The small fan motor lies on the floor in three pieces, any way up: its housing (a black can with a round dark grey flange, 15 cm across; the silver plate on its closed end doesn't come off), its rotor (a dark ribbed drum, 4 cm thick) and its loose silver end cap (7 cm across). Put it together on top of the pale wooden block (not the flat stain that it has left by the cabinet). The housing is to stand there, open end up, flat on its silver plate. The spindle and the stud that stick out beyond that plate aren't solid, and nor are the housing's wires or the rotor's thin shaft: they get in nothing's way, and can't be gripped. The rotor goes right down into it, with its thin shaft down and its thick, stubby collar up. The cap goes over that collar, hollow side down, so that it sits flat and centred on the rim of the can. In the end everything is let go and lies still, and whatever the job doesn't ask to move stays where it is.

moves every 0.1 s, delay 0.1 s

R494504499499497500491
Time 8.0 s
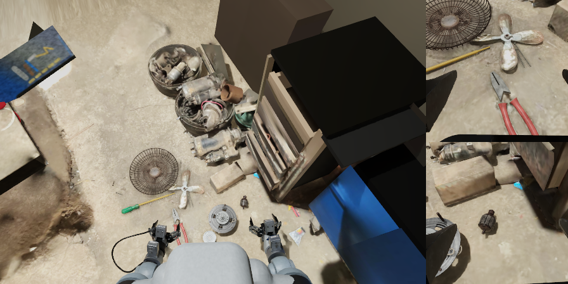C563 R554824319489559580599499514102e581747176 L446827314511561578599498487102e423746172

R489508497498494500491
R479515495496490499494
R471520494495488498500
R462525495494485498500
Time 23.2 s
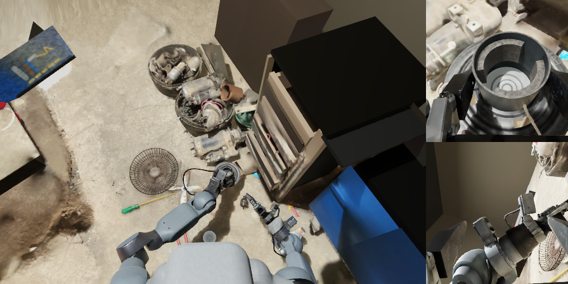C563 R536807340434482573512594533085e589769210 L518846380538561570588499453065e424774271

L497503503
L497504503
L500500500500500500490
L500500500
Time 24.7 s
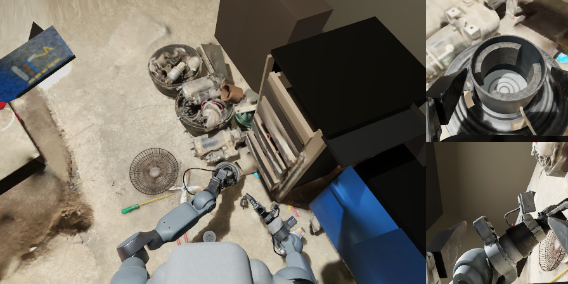C563 R536807340434482573512594533085e589769210 L519845381539560570588498452084e424774271

R499510500497501493485 L495488497
R499518499496501488490 L494478491496496498500
R499526499494502484500 L494472484492493496500
R499530498492502481500 L498470479489491493460
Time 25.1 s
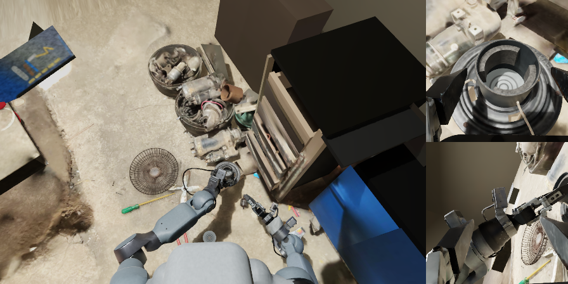C563 R535814340434497575526593527070e590768208 L518840378538563568589495456084e422774269

R499533497491502478500 L500474475486490491460
R501530497491502477500 L499479473484489491469e500503490
R500526497491502478500 L498481474483488491488e500502494
R499524496491502479500 L494482477484490492500
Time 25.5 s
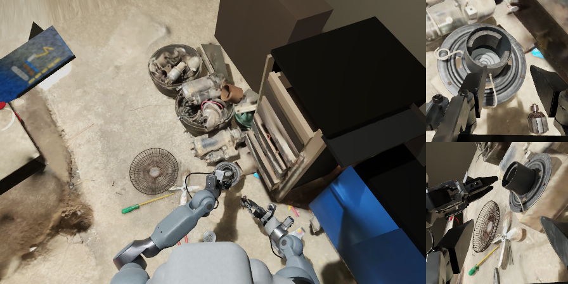C563 R537829339441529575556582512070e592764204 L518830367537573558593475473044e422777263

R498523495491502479500 L492482478484490492500
R497522495490502479500 L490482479484491493500
R495520495490502479500 L492479481486493494500e496498504
R495519497491502479500 L492479485489495496500e486493513
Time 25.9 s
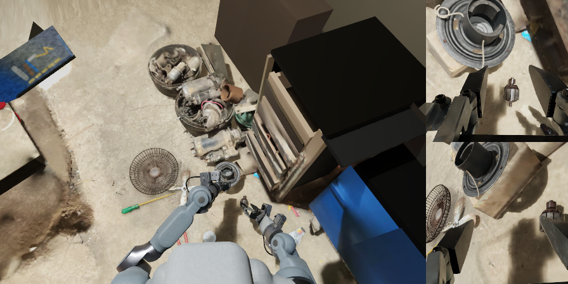C563 R539842336459558570581559498070e591764202 L516823356539581543591460493042e425779259

R494518499491503480500 L492480490492497498500
R494518499490503479500 L496486494495498498500
R493518500490502479500 L496492498497499499500e485491514
R492515503492502482500e486518528 L497498499e479487518
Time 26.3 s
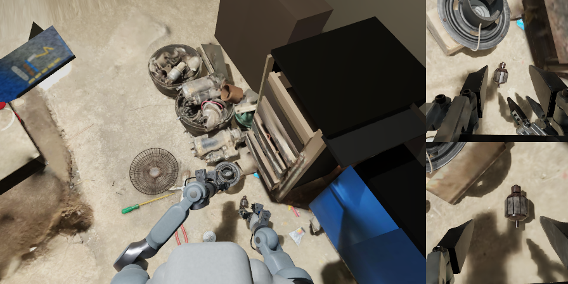C563 R540852334486579560595527487070e583770206 L515816352542584535589455502042e422777262

R493515502493502484500e492515531 L494501502
R495515503494501487500 L498502499
R494515505495501490500 L498502500e485489513
R496512507498500495500e502506524 L498502500e480485517
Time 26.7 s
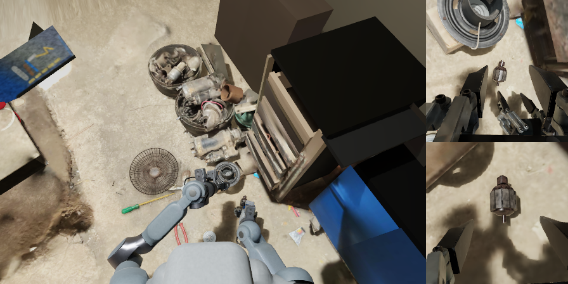C563 R539858334507585552598503482070e578776216 L514815352542584534589455502042e417774267

R496509507499500499500e515501523 L495503502
R502505505 L497503500
R498501503 L497503500e495496504
R498500501 L497503500e495496504
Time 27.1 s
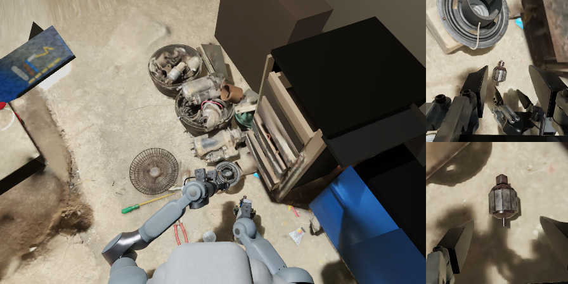C563 R539861336510586550598500482070e579777223 L514815352542584535589455502042e413770271

L497503501
R498500501 L497502500
R498500501 L497502500
R498500501 L497503501
L497503501
L497503501
L497503501
L497503501
L498502500
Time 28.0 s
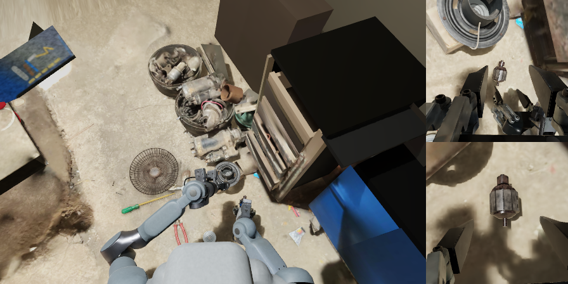C563 R539861336509586550598500482070e579778223 L514815352542584535589455502042e412769272

L498501500
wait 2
R500507504
R500514507
R502521511e509501522
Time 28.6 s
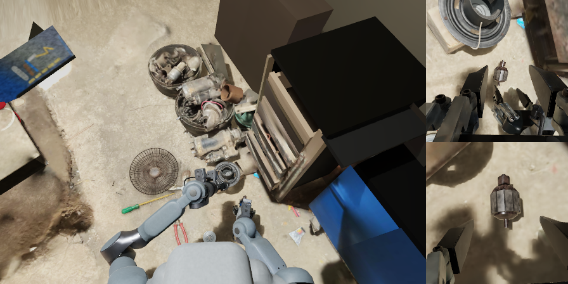C563 R538863337509586550598500482070e579778225 L514816352541584535589455502042e412769272

R503525514e510501527
R507524515
R504521512
R503516508
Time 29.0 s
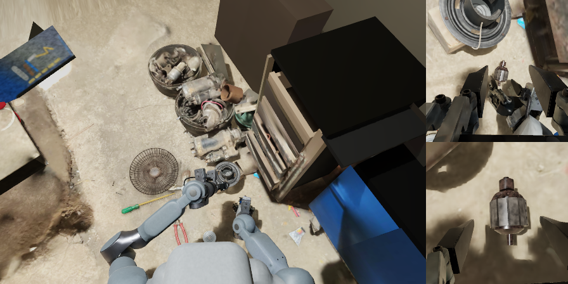C563 R539872342509586550598500482070e581779233 L514816352541584535590456502042e412769272

R502512506e504500514
R502507504e507499512
R503504503
R502502501500499499460
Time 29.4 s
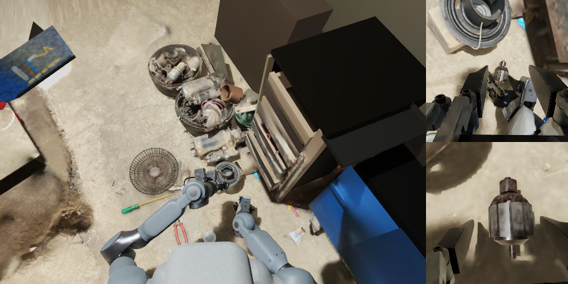C563 R539876345509586550598500482070e581779237 L514816352541584535590456502042e412769272

R501501500500499499460
R501500500500500500469
R501500500500500500487
R501500500500500500487
